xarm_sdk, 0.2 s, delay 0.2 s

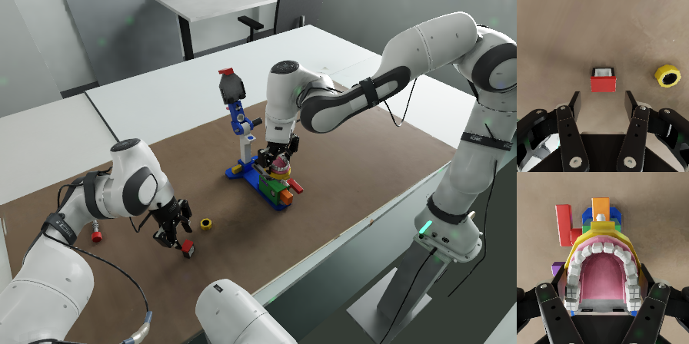R 380 35 162, 1 0 -100, 1 100 0, 72. L 373 388 79, -21 -14 -97, 55 -84 0, 58. Camera -175 522 868, 57 -42 -70, -59 -81 0
right.set_servo_cartesian([379.8, 35.1, 162.5, -179.7, 0.3, 179.4])
right.set_gripper_position(703)
left.set_servo_cartesian([373.1, 387.9, 78.5, 179.9, 14.7, 33.2])
left.set_gripper_position(564)

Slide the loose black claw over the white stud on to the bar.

right.set_servo_cartesian([379.0, 33.7, 154.4, -179.9, 0.0, 179.5])
right.set_gripper_position(318)
left.set_servo_cartesian([373.0, 387.8, 78.6, 179.9, 14.7, 33.2])
left.set_gripper_position(567)
